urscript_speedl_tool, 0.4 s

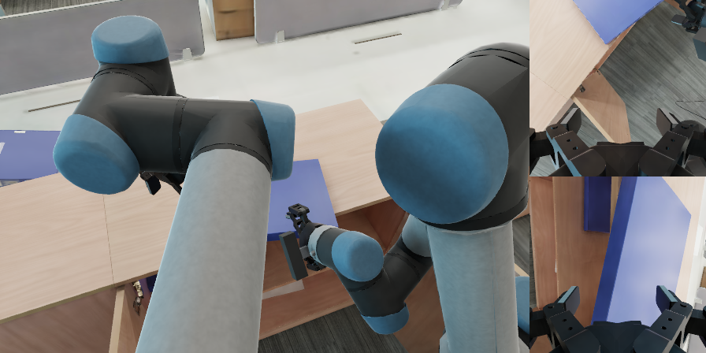R 73 772 479, -29 74 61, -31 -68 67, 85. L -146 509 382, 0 100 0, 87 0 -50, 85. Camera 1263, 0 76 65, 100 0 0

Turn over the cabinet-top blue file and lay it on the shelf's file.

speedl(in_tool([-0.001, -0.024, 0.041, -0.66, 0.01, 0.01]), a=5) # right
rq_move(0) # right
speedl(in_tool([0.000, 0.000, 0.000, 0.00, 0.00, 0.00]), a=5) # left
rq_move(0) # left
